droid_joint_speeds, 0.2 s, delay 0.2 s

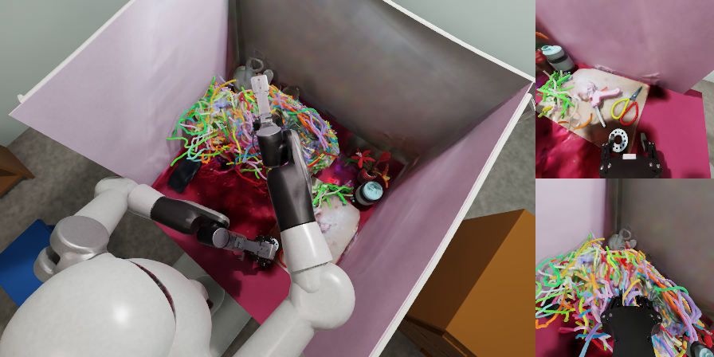R joints 102 1 -99 -57 104 48 -9, 582 165 291, 47 46 -75, 77 -63 9, 28. L joints -29 27 70 -115 -48 55 17, 290 -97 59, 30 -60 -74, -89 -45 0, 62. Camera 276 -105 1118, 19 17 -97, 66 -75 0

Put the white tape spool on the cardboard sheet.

[-0.25, 0.01, -0.11, -0.05, -0.11, -0.25, -0.04, 1.00, -0.52, -0.08, 0.38, 0.07, -0.41, 0.00, -0.02, 0.09]
